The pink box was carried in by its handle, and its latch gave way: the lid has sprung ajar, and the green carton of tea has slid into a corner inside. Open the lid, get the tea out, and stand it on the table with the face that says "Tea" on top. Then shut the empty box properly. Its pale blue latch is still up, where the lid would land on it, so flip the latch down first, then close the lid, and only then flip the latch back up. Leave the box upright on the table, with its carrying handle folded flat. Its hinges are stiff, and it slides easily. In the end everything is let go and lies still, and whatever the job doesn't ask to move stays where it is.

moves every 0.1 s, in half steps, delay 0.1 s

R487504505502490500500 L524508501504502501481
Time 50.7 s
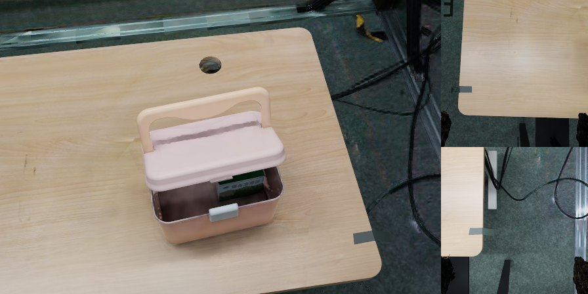C561 R594634316494590543599501513094 L417628292491586550599502513094

R474508509502480498500 L547516502506506499481
R455514517505466497500 L585526504515508499471
R440516522507454497500 L604520504522508501481
R431516528509446498500 L615518506531506500471
R430514530510444500500 L614516514533500499481
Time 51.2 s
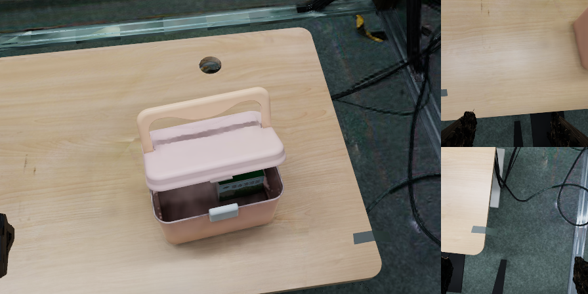C561 R589636317489590542596499526094 L434637292499586550600501500052

R428516532510442500500 L610520521535496497471
R426516531510440500500 L607520525536494495481
R424516531512440501500 L606518529536492493471
R422516530512440501500 L606512531539490492481
R422516529512440501500 L609508537539490490494
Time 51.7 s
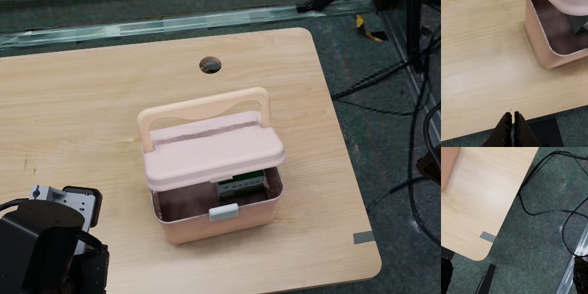C561 R577640322477589540583496556094 L461647291506580559599503486003

R422516529510438500500 L611510544539490490500
R423516527510438500500 L613514555535488489500
R423514527512438501500 L616518559535488489500
R421508526514438503500 L615514565535486489500
R421502526516440503500 L616510570533486487500
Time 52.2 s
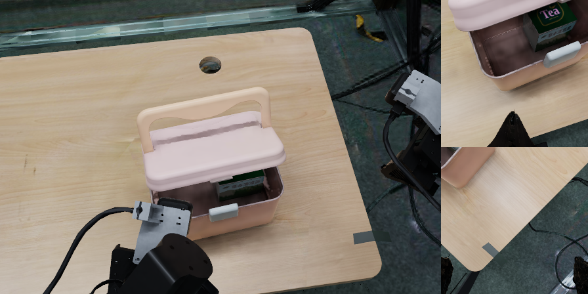C561 R565646326467589532559494581094 L486656296510571570598504481000

R420496528516440503500 L598502566532486486500
R420494528515438505500 L581488560530486486500
R421494526515438505500 L551464548526486483500
R421498524513438505500 L531450535522488484500
R427498517511444504500 L515448526519490486500
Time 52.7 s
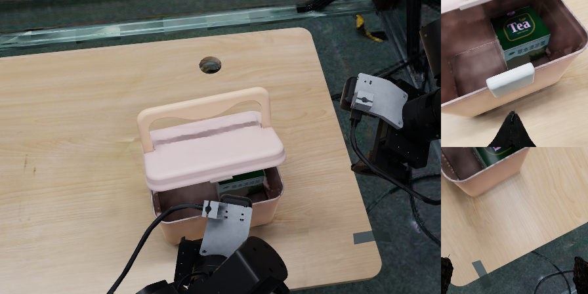C561 R554649331459588523532490594094 L502665303509566575598506483000

R434496511509448504500 L508454520515490489500
R455494499505464505500 L507462516512492490500
R471490492503476507500 L505464513512492492500
R483490486499486506500 L507464514512492492500
R484490486497490505500 L507464514512492492500
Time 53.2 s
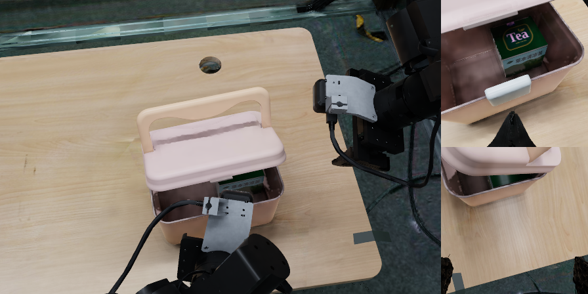C561 R545651336455587518508484598094 L503663304509563577599504485000

R484490486497490505500 L507466514510494492500
R484490486497492505500 L507466514510494492500
R484490486497492505500 L507466514510494492500
R484490486497492505500 L507466514510494492500
R484490486497492505500 L507466514510494492500
R484490486497492505500 L507466514510494492500
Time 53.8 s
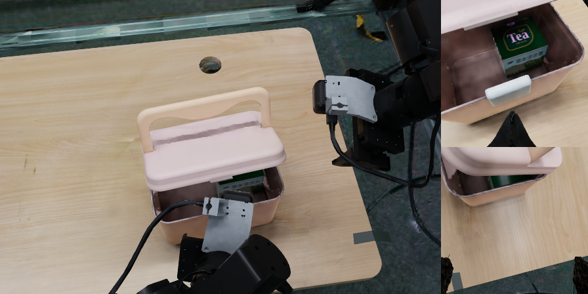C561 R545651336454587518507483598094 L503662304509562578599504485000

R484490486497492505500 L505470513510494492500
R484490486497492505500 L502480509507494495500
R488490487497494505500 L499492504
R492494490495496503500 L500496502
R497500493
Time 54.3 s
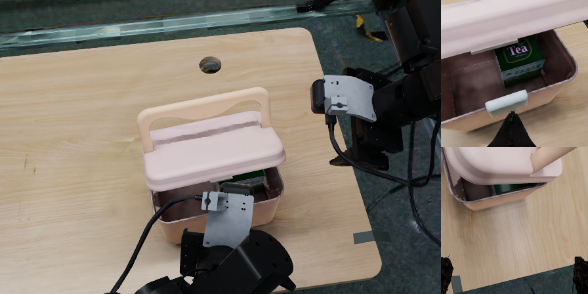C561 R544650335452586517504483598094 L503659306509559580599501488000

R499502496
R498504498
R498504498
hold
hold
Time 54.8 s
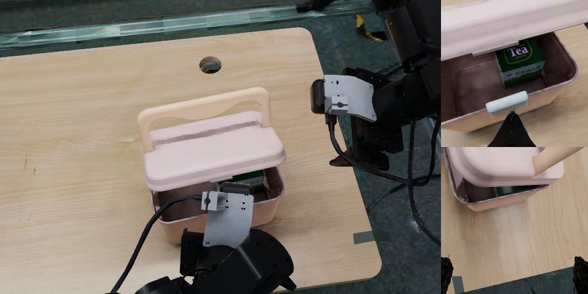C561 R544649335452586517504483599094 L503658306509558581599501488000

hold
hold
hold
hold
hold
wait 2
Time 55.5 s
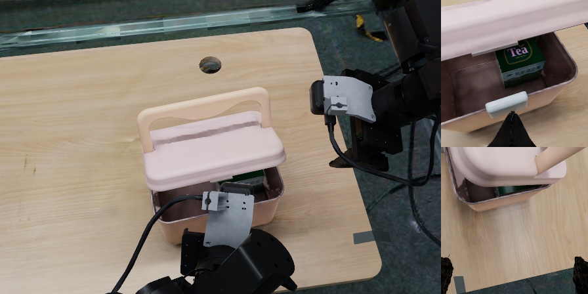C561 R543650334452586515504484599094 L504658306509558581599501488000

hold
L498504520
L496508540
L493508560
L491508574
L495488562498508500500
L502472547498512498500
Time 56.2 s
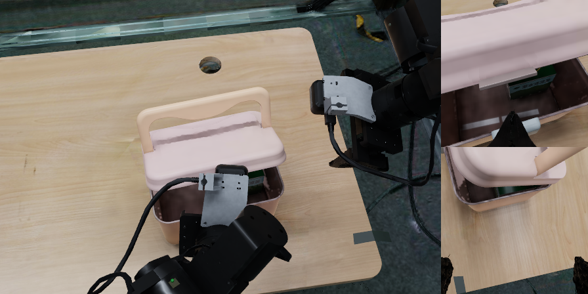C561 R543650334452586515504484599094 L501660315505558581600502493000

L503450544498514498500
L501440545498512500500
L491444551497510503500
L487452552495508505500
L483464552494508507500
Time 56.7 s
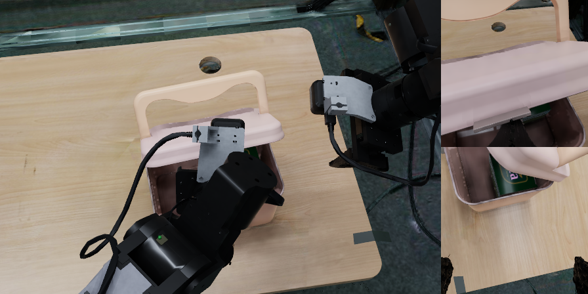C561 R543650334452586515504484599094 L502649324508555583600498492000

L482472555494506509500
L481478559494506509500
L480482563494504507500
L480488565494504507500
L480492567495504505500
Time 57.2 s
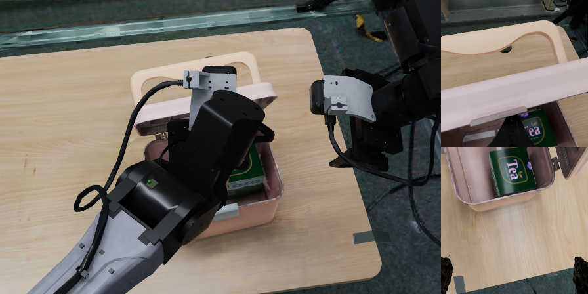C561 R543650334452586515504484599094 L499638339506554584600498494000

L480498567497506505500
L479502569497506505500
L482506564497506505500
L485506560497506505500
L490510537495508505500
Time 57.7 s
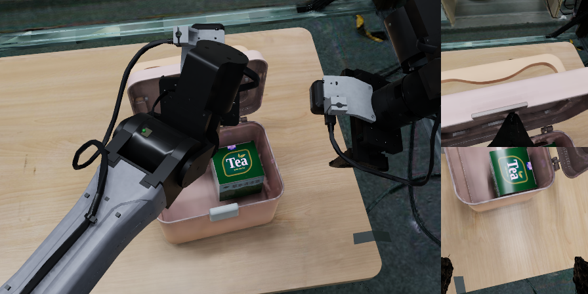C561 R543650334452586515504484599094 L495636352503552585600499497000

L494510517495510505500
R477502501502494498500 L492510478491514504500
R453506502505490497500 L488510450491520504500
R414512502509480496500 L472512410487530503500
R391520503512476492500 L457500376487540503500
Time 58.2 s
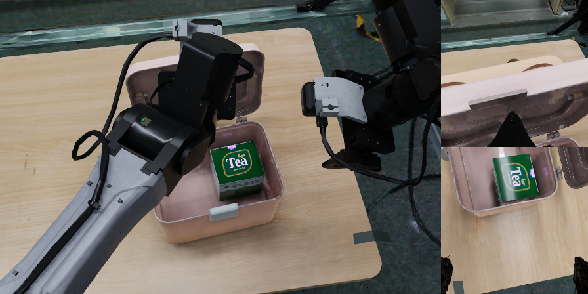C561 R538650333451586513499484599094 L494640354503556583600501495000

R380522515517476489493 L435472390492550498500
R376522525521476488493 L420462416497558497500
R399540534518486483495 L409478446496564499500
R421558536515492477500 L413506457491570504500
R455572538510502473500 L426520456487578505500
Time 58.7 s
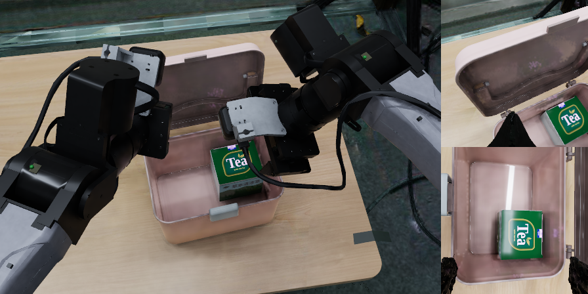C561 R514654332452588507478480595087 L477635340518559579597501478000

R480574539508510471500 L435524449485582505500
R502550529505512478500 L447516444487580501500
R511524525507512485500 L460502449492576498500
R514504519506510491500 L493502458495560495500
R513500515505510495500 L518510461493546494500
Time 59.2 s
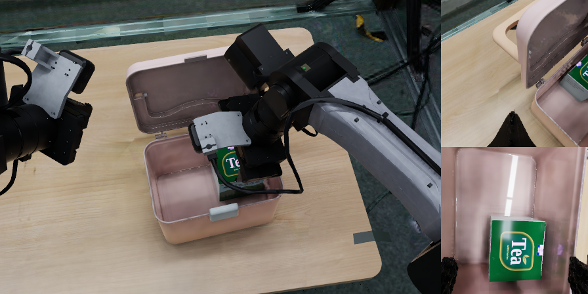C561 R507666335464593508473481594087 L454636337539565565585503447000

R511500515505508495500 L532512464493534492500
R512504511503508495500 L529506471496526491500
R512504511503508495500 L523502478498520491500
R510504510503508495500 L521502480498516491500
R510504510503508495500 L520502482496516491500
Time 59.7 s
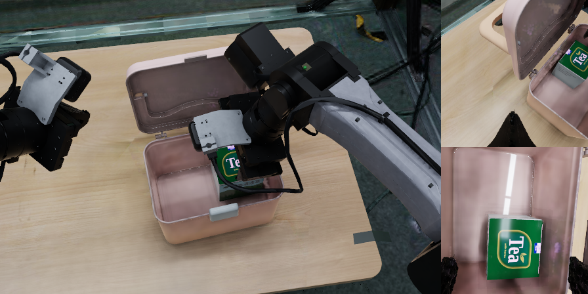C561 R507666336464593509473480594087 L454638335545566560579502438000

R510504510503508495500 L518502481496514491500
R510504510503508497500 L518502481496514491500
R510504510503508497500 L518502481498514491500
R509504508503506497500 L518502481498514491500
R509504508503506497500 L518502481498514491500
R509504508503506497500 L518502481498514491500
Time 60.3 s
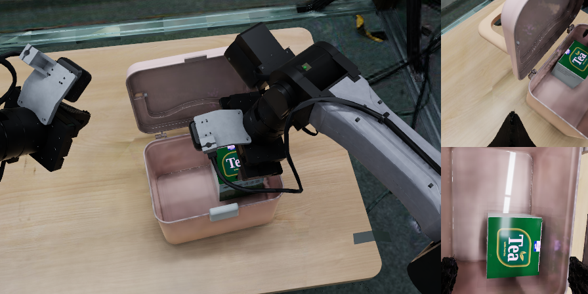C561 R507666336465593510474480595087 L455638335545566560579502438000

R509502508503506497500 L518502481498514491500
R507502508 L518502483495512493500
R507502508 L515504485495510495500
R507502508 L511504488497506495500
R507502508 L506504491
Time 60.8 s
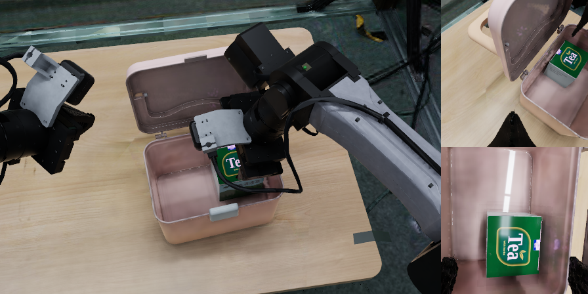C561 R508666336465593510475480595087 L456637334549565557576500434000

R507502508 L504502493
R505502505 L503504495
R505502505 L505504495
R505502505 L503504495
R503502505 L503504495
R503502505 L503504495
R503502505 L503504495
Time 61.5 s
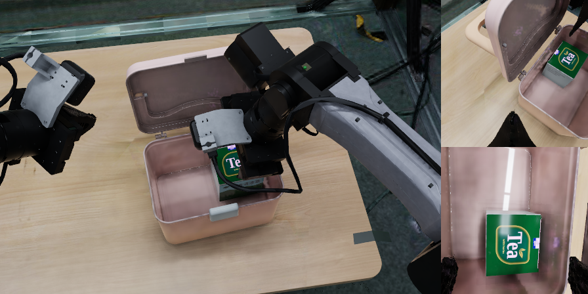C561 R508666336466593511475480595087 L457637333550565557575500434000

R502520509 L503504495
R499538512499502496500 L503504495
R499558516499504494500 L503504495
R498568520500504492500 L501502496
R498576518498504491500
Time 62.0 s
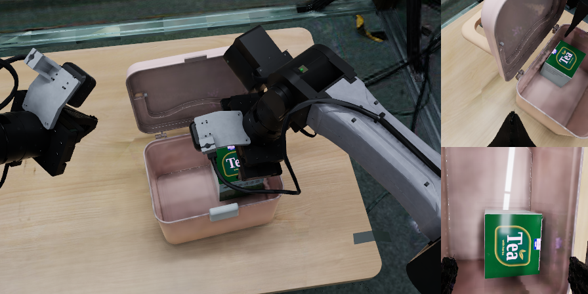C561 R508669337467594511476480595087 L457638333551565556575499433000

R497576516498504489500
R496568518500504492500
R494560517500502492500
R495546513501502494500
R498534510
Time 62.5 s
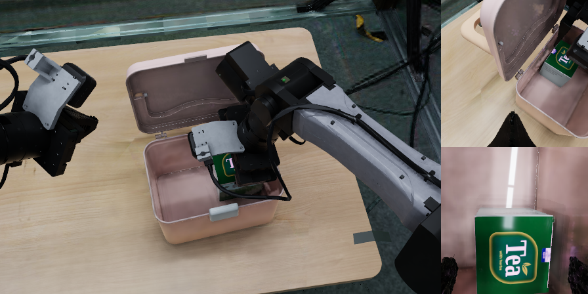C561 R508679339472596510476483596087 L457638333551565556574498433000

R498520508
R499516506
R499516504
R500516502
R500516502
R500516502
R500516502
R500516502
R500516502
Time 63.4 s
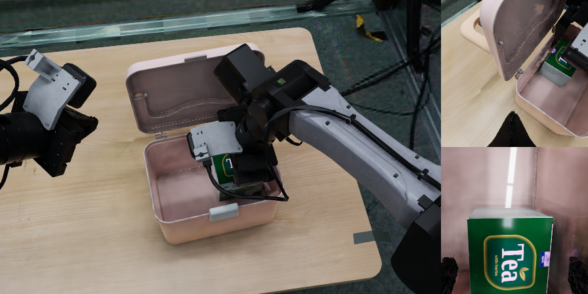C561 R507680340473596511476482596087 L457638333551565556574498433000

R500514500
R500510500
R502510500
R502508500
R502508500
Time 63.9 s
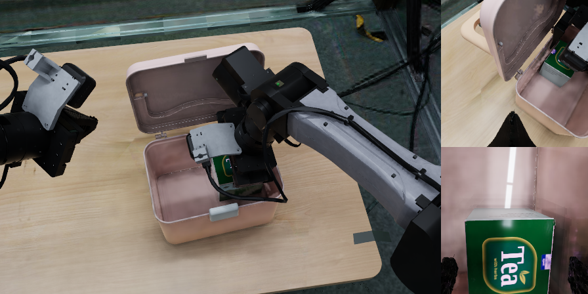C561 R507682340473596511477482596087 L457638333551565556574499433000

R502506500
R502506500
R502506500
R502506500
R502506500
R502506500
R500506500
R500506500
R502506500
R502504500
R500504500
R500504500
R499514504499500496500
R499526506499502494500
R499534506502502492500
R497532503504502493500
R500530502504502493500
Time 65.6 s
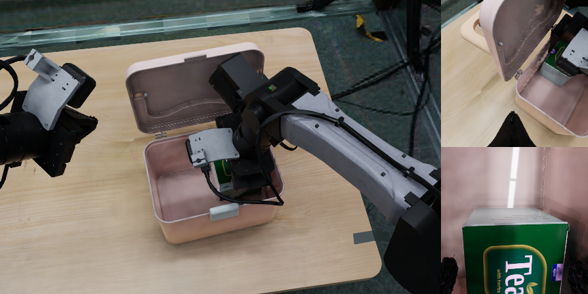C561 R507686340477597510476484596087 L457638333551565556574499433000

R502534500504502491500
R503538495502502490500
R504540493500502490500
R504530489491502492500
R507520487485502493500
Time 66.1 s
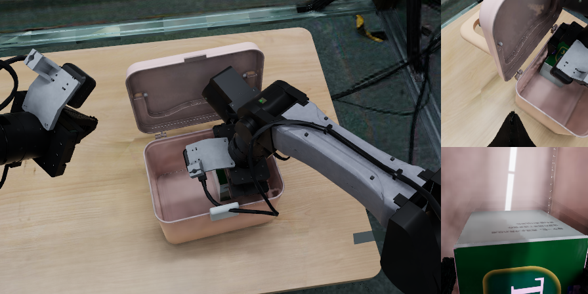C561 R507691340481597512476483596087 L457638333551565556574499433000

R507510485478500495495
R506498483474500497495
R509492477472500498492
R510492471470500498493
R512494472474500499492
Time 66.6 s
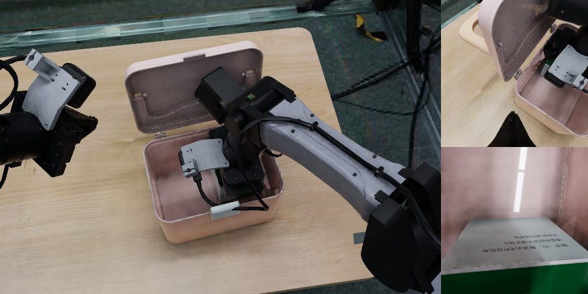C561 R506694339484599505476491597078 L457638333551565556574499433000

R516494475478500499492
R517496477482500498492
R517494479484500499492
R516494483486500499492
R515494485488500499492
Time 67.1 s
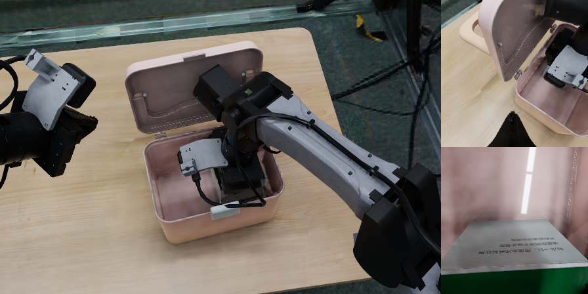C561 R505694338484599500476496597068 L457638333551565556574499433000

R515496485488500499495
R515496485488500499495
R515496485488500499506
R515494485488500499500
R510472482489500506500
R504448480491498512500
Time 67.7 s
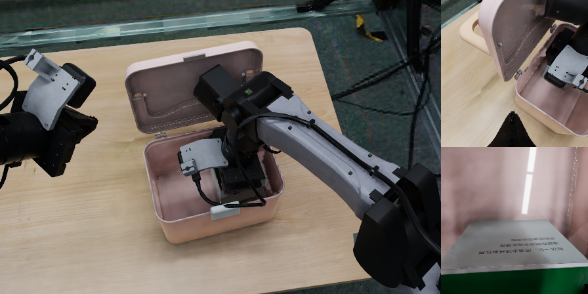C561 R505694338484599500476496597067 L457638333551565556574499433000

R501414476497498524500
R498380471506496532500
R500342471518496541500
R493310486534496550500
R497294497542502554500
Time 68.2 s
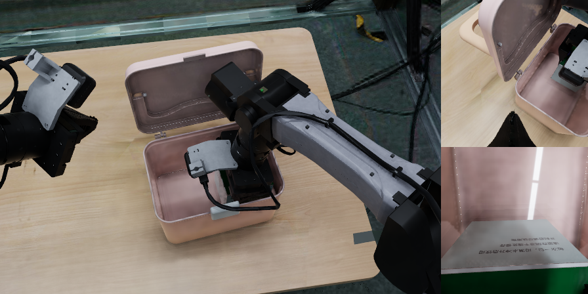C561 R508685332477597497476498597067 L457638333551565556574499433000

R504296501542506552500
R507326506534510542500
R509354506527510534500
R503400507519508527500
R499430506514504519500
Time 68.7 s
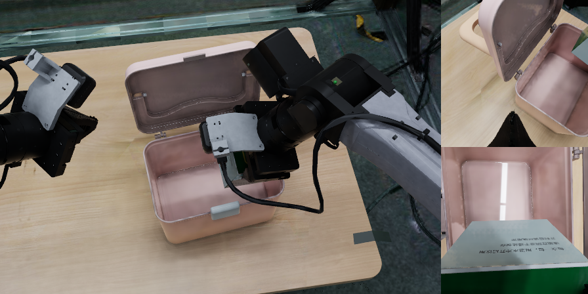C561 R510659331458589515482476595067 L457638333551565556574499433000

R497444505511502517500
R497448505511502515500
R497448505511502515500
R497448505511502515500
R497448505513500515500
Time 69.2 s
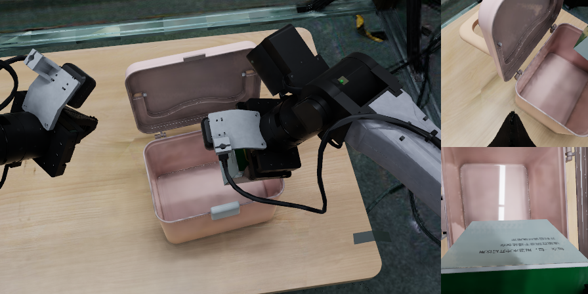C561 R510657331457589515484476596067 L457638333551565556574499433000

R497448505513500515500
R497450505511500515500
R499454506512500513500
R499456506510500512500
R499456506510500512500
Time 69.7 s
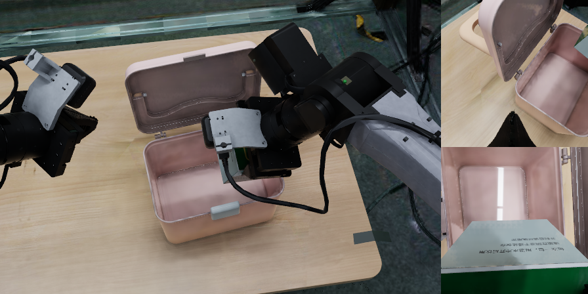C561 R510656331456588516484475595067 L457638333551565556574499433000

R497456503510500512500
R497456503510500512500
R497456503510500512500
R497456503510500512500
R497456503510500512500
R497456503510500510500
R499460504510500510500
R499472504509500508500
R497482505505500505500
R497490505
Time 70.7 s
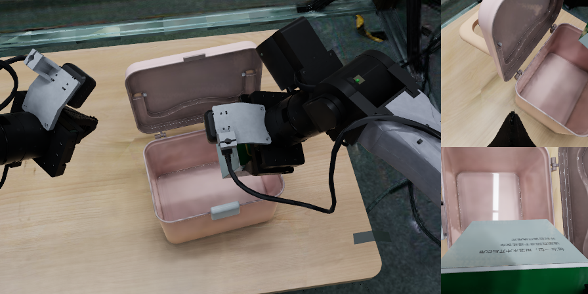C561 R510652331452586519485471595067 L457638333551565556574499433000

R499492504
R497492503
R497492503
R516492501500510502500
R533492499496520499500
R557492492492534498500
R573490491491544496500
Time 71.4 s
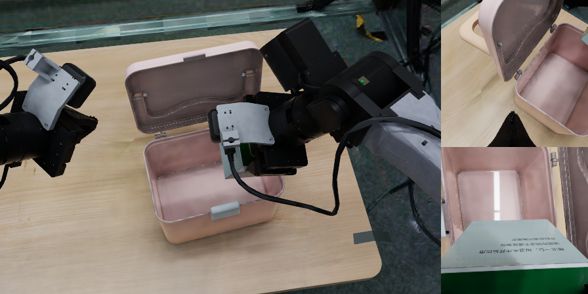C561 R512652330453586519490473596067 L457638333551565556574499433000

R586492490489550494500
R590494492488552491500
R592502489486554489500
R595508485483554486500
R594514481481554486500
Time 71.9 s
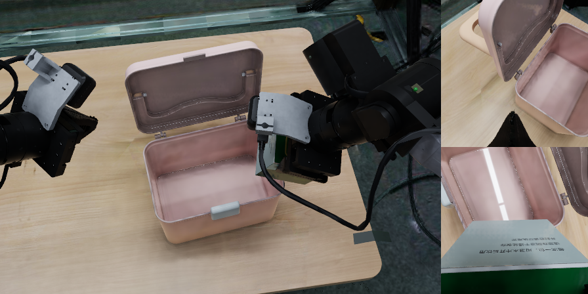C561 R526649328460588526518480596067 L457638333551565556574499433000

R592516481481554486500
R586526479479554483500
R582534479479554483500
R572546480479554483500
R565558481479554483500
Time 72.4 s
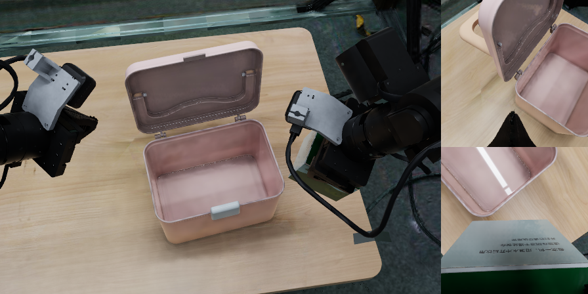C561 R538651326471592527544488589067 L457638333551565556574499433000

R550572484481554484500
R539582488483556486500
R527592498484556486500
R515598505488556487500
R510606512492552488500
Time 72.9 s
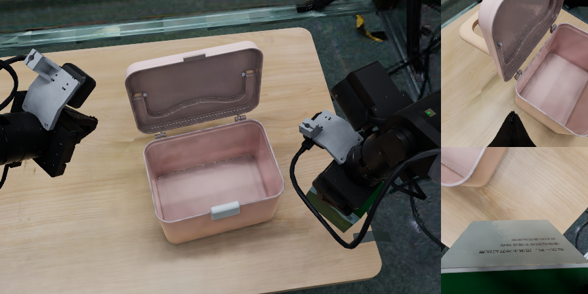C561 R546665321485597519569497572067 L457638333551565556574499433000

R504622511491548486500
R502624511491538486500
R501616513495530487500
R503592513498518489500
R503574513502510490500
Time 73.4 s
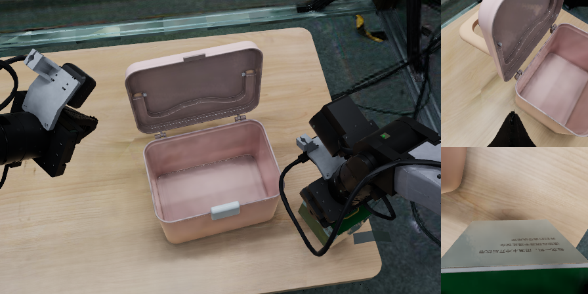C561 R547684321492599514586499551067 L457638333551565556574499433000

R502562511502504490500
R505562507501502488500
R507552504499500487500
R509542498499500487500
R509532496499500487527
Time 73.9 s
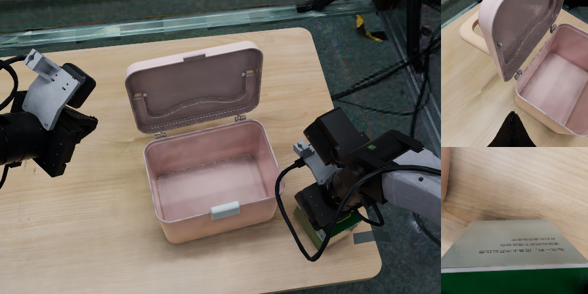C561 R546693322492598516588499547067 L457638333551565556574499433000

R509528496499498487527
R511526494497498487516
R512526492497498485500
R514526491495498485500
R514526491495498485500
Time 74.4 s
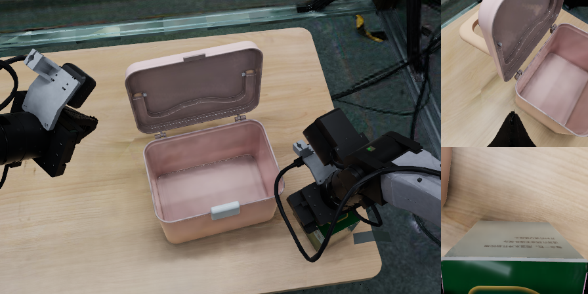C561 R546693323491598518588499547093 L457638333551565556574499433000

R514526491495498485500
R514526491495498485500
R514504491495498485500
R512482490495498487500
R510438490494500491500
R507398495497500493500
R496374481506498499495
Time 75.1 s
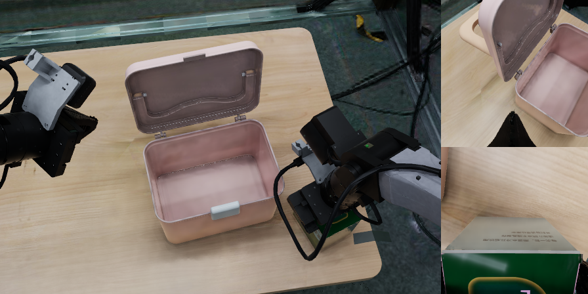C561 R547692323495598517588496547093 L457638333551565556574499433000

R492366460511498504495
R484366433518498510492
R472364429525500516492
R451384434531502519492
R431406440534504522492
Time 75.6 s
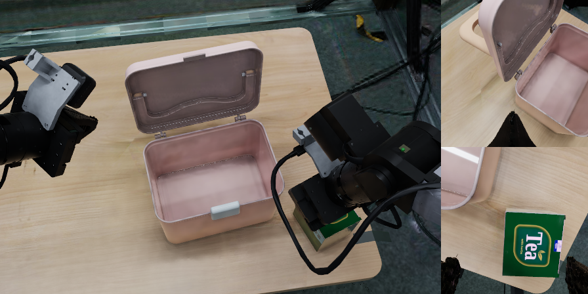C561 R540667316487595528587497550081 L457638333551565556574499433000

R410442454534506522492
R394466467534508522492
R389486483536510524492
R385490492536512524492
R399494503532514523492
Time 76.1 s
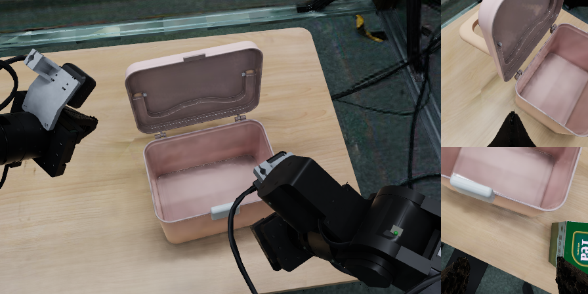C561 R520659303474586544584498554067 L457638333551565556574499433000

R412496510528514520492
R449496518521514515492
R475492521516512510492
R492494521511510506492
R494496517507506504492
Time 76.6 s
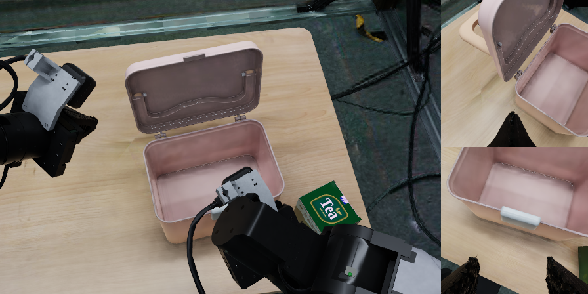C561 R507659302468578554586499551053 L457638333551565556574499433000

R495500513506506501492
R498502512506504501492
R498502512506504501492
R498502512506504501492
R498500512504504501492
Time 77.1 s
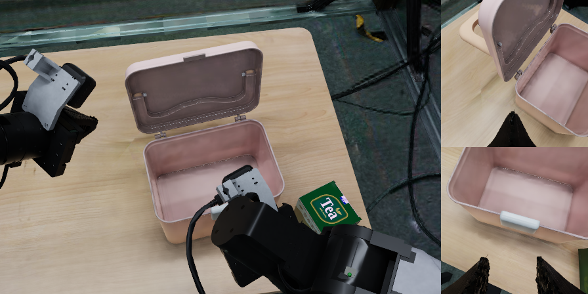C561 R507658302468577556586500550037 L457638333551565556574499433000

R498500512504504501492
R498500510504504499492
R498500510504504501492
R498500512504504501492
R498500510504504499492
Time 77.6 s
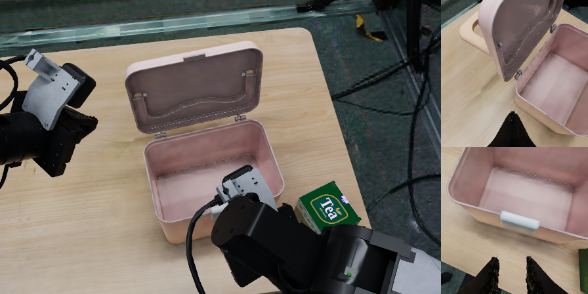C561 R507658303468577556586500550022 L457638333551565556574499433000

R498500510506504499492
R498500512504504499492
R498500510504504499494
R498500510504504501495
R498500510504504501495
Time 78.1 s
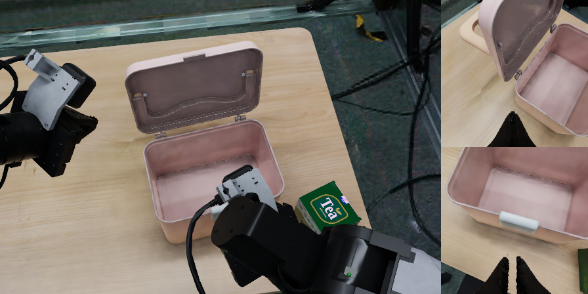C561 R507658303468577556587499550008 L457638333551565556574499433000

R498500510504504501495
R498500510
R498500510
R496500509
R496502507
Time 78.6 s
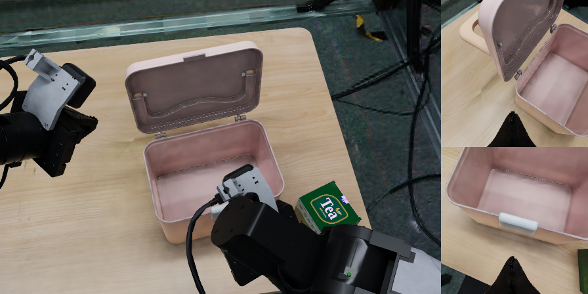C561 R507658303468576557587499549000 L457638333551565556574499433000

R499502506
hold
hold
hold
R491502525498500498500
R482504545495500495500
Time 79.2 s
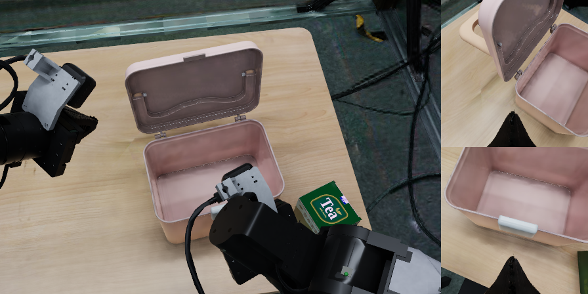C561 R507659304469576557587499549000 L457638333551565556574499433000

R468506565493498494500
R463498578491496496500
R470510555492492498500 L495502525503506497500
R479526530493490496500 L492504549508512491500
R489538504495488497500 L486506587514518484500
